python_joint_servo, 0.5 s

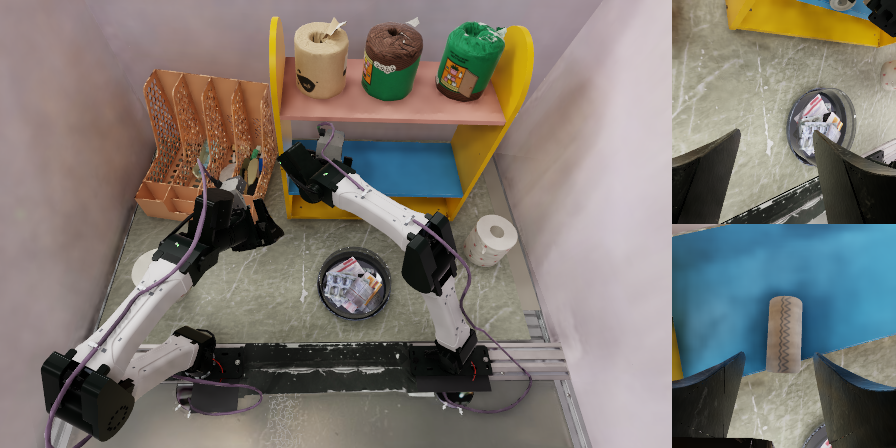R joints 48 124 116 -49 49 46, 426 -4 187, 81 -25 -53, -27 -96 3, 66. L joints -24 56 48 -28 9 -34, 257 145 195, 67 -45 -59, -11 -85 51, 69. Camera -175 24 944, 52 -5 -85, -2 -100 4
right.servo_j([0.830, 2.161, 2.029, -0.854, 0.860, 0.809])
right.gripper.move(0.066)
left.servo_j([-0.420, 0.980, 0.834, -0.494, 0.149, -0.586])
left.gripper.move(0.069)

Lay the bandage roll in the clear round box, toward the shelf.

right.servo_j([0.823, 2.154, 2.031, -0.835, 0.876, 0.812])
left.gripper.move(0.067)
